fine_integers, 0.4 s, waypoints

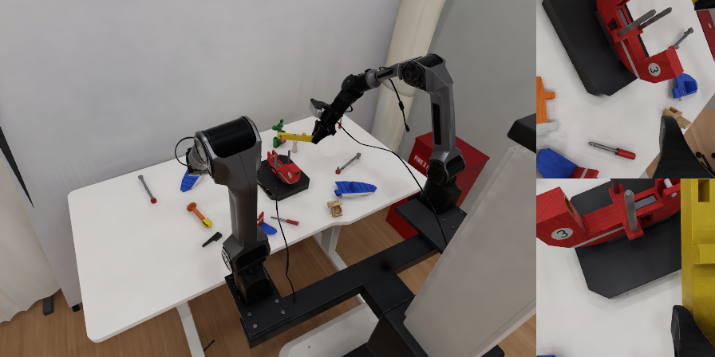R 391 -130 145, 8 54 -84, 95 -30 -11, 14. L 271 164 215, 27 -76 -60, -39 -65 65, 30. Camera -392 449 840, 66 -33 -68, -45 -89 0
39115,-13038,14514,-21772,-15357,-5459,1386,27142,16434,21456,22410,-3255,5270,3018

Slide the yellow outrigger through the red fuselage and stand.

41352,-16391,8014,-20559,-19824,-4020,0,28484,14199,22856,21731,-7967,8435,3042
